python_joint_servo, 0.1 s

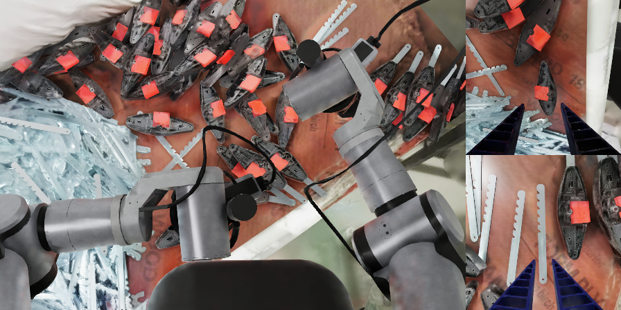R joints -49 -17 24 -55 -12 76 -20, 491 -227 23, 28 -25 -93, -68 -73 0, 26. L joints -49 26 -64 -113 41 104 69, 247 50 93, 9 4 -100, -90 -42 -10, 53. Camera 138 -14 1155, 21 -1 -98, -2 -100 0
right.servo_j([-0.847, -0.292, 0.419, -0.957, -0.216, 1.328, -0.352])
right.gripper.move(0.026)
left.servo_j([-0.862, 0.457, -1.113, -1.971, 0.716, 1.814, 1.211])
left.gripper.move(0.053)

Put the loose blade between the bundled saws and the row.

right.servo_j([-0.860, -0.283, 0.418, -0.911, -0.218, 1.298, -0.359])
right.gripper.move(0.025)
left.gripper.move(0.054)
